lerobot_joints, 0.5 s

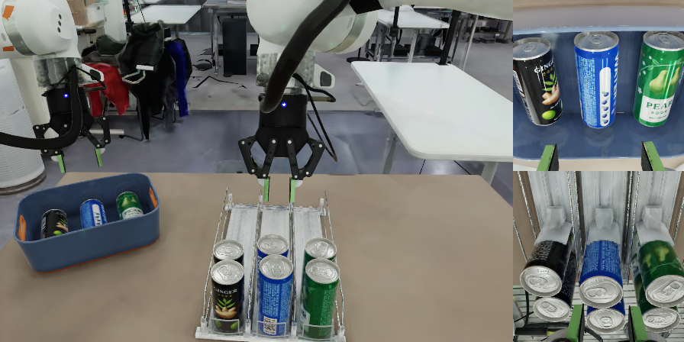R joints 19 6 22 -102 10 97 45, 375 -22 215, -29 2 -96, -8 -100 0, 33. L joints -5 17 8 -94 -10 92 -19, 557 384 161, -32 -14 -94, 42 -91 -1, 64. Camera -153 20 558, 87 -1 -49, 0 -100 1
{"right_j1.pos": 19.3, "right_j2.pos": 6.4, "right_j3.pos": 21.9, "right_j4.pos": -102.4, "right_j5.pos": 9.5, "right_j6.pos": 96.9, "right_j7.pos": 44.8, "right_grip.pos": 41, "left_j1.pos": -4.9, "left_j2.pos": 16.9, "left_j3.pos": 8.1, "left_j4.pos": -94.0, "left_j5.pos": -9.7, "left_j6.pos": 92.0, "left_j7.pos": -18.7, "left_grip.pos": 77}

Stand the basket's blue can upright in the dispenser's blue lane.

{"right_j1.pos": 19.3, "right_j2.pos": 6.4, "right_j3.pos": 21.9, "right_j4.pos": -102.4, "right_j5.pos": 9.5, "right_j6.pos": 96.9, "right_j7.pos": 44.8, "right_grip.pos": 41, "left_j1.pos": -4.7, "left_j2.pos": 20.6, "left_j3.pos": 8.0, "left_j4.pos": -98.5, "left_j5.pos": -10.4, "left_j6.pos": 100.1, "left_j7.pos": -16.9, "left_grip.pos": 78}
